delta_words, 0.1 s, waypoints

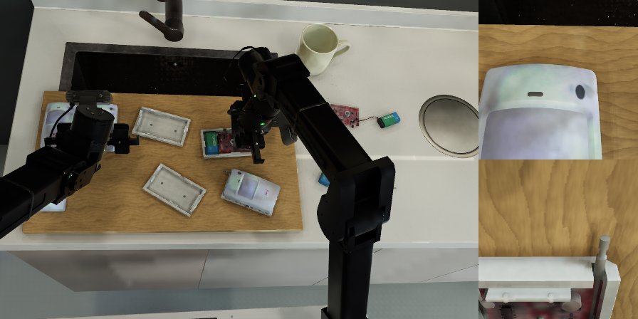R 95 822 413, -25 97 -5, 14 -1 -99, 24. L -184 825 421, -3 71 71, 100 -1 5, 59. Camera 862, 11 91 41, 99 -12 0

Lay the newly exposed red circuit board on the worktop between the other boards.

R up 2 away 1 tipaway 0 close 1 L down 3 near 1 cw 1 close 16
